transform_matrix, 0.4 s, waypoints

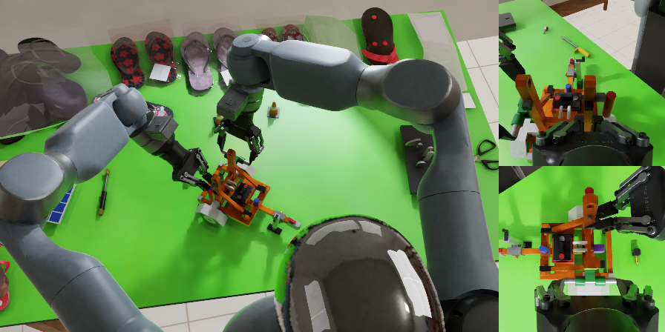R 515 32 127, -19 15 -97, 63 78 -1, 75. L 442 93 110, -44 -55 -71, -78 62 0, 12. Camera -38 104 1206, 43 -8 -90, -18 -98 0
right matrix: -0.751 0.631 -0.194 0.515 0.613 0.776 0.151 0.032 0.245 -0.006 -0.969 0.127; gripper: 0.075
left matrix: -0.444 -0.782 -0.437 0.442 -0.553 0.623 -0.553 0.093 0.705 -0.003 -0.709 0.110; gripper: 0.012

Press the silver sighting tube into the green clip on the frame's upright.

right matrix: -0.754 0.627 -0.197 0.507 0.608 0.779 0.153 0.038 0.249 -0.004 -0.968 0.129; gripper: 0.035
left matrix: -0.443 -0.783 -0.437 0.442 -0.554 0.623 -0.553 0.093 0.705 -0.003 -0.710 0.110; gripper: 0.000
